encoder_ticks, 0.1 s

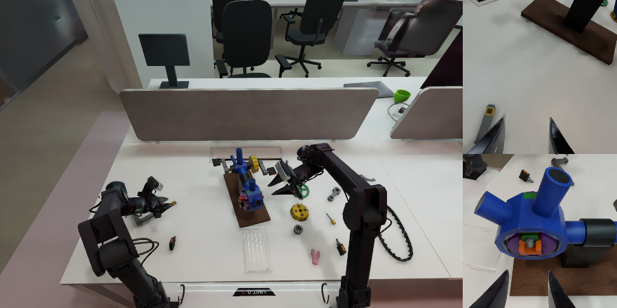R joints 12 117 103 -80 -58 -98, 353 -90 171, -21 83 -52, 97 26 1, 35. L joints 29 94 60 -48 56 67, 332 315 112, 44 -68 -59, -72 -66 23, 36. Camera -120 72 890, 67 0 -74, -1 -100 0
2182,3381,3219,1139,1390,933,35,2383,3121,2731,1505,2681,2807,36

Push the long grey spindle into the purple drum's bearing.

2182,3381,3219,1139,1390,933,35,2451,3173,2809,1345,2642,2971,35
